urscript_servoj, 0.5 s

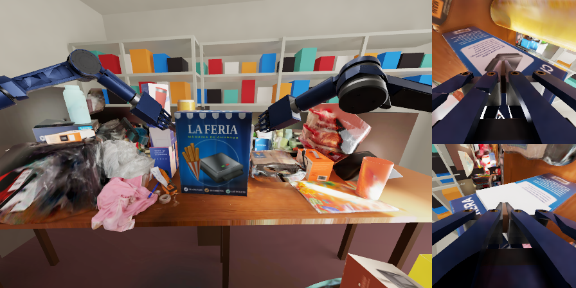R joints 44 24 -108 -89 -58 -27, 569 -167 297, 75 43 -50, -56 1 -83, 0. L joints -37 35 -68 59 -67 68, 606 165 292, 53 -54 -65, 74 -8 67, 0. Torso joints 0. Base. Camera 2 1 401, 96 -2 -28, -2 -100 -1
servoj([0.7715, 0.4244, -1.8877, -1.5619, -1.0210, -0.4786]) # right
rq_move(255) # right
servoj([-0.6483, 0.6042, -1.1886, 1.0247, -1.1721, 1.1942]) # left
rq_move(255) # left
set_torso([0.000])
set_base([0.000, 0.000, 0.0000])

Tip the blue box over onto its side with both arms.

servoj([0.7146, 0.3907, -1.7934, -1.4097, -0.9196, -0.7581]) # right
servoj([-0.7164, 0.6259, -1.2424, 1.1234, -1.2383, 0.9540]) # left
set_base([0.000, 0.000, -0.0003])
